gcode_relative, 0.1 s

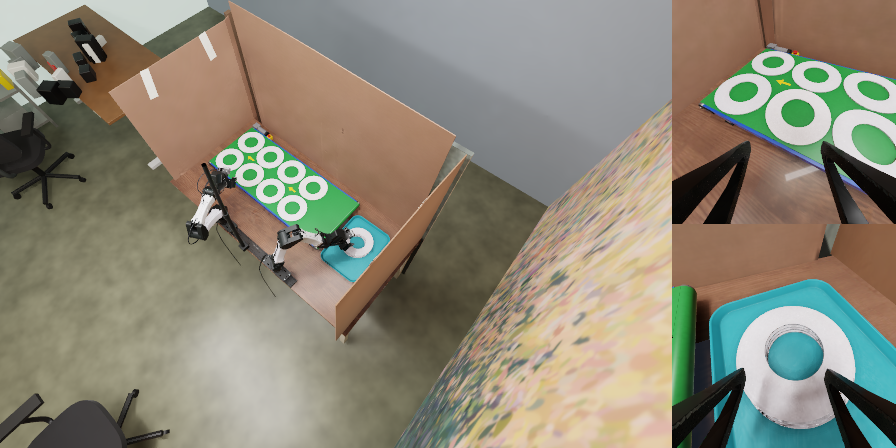R 430 -476 86, 73 -29 -63, -38 -93 -1, 80. L 208 355 213, 75 37 -54, 44 -90 0, 72. Camera -278 -984 2001, 34 30 -89, 66 -75 0

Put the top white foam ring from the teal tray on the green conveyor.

T1 G91 G1 X1.6 Y-14.2 Z-3.1 A0.0 B0.0 C-1.2 S80.7
T2 G91 G1 X0.0 Y0.0 Z0.0 A0.0 B0.0 C0.0 S72.0
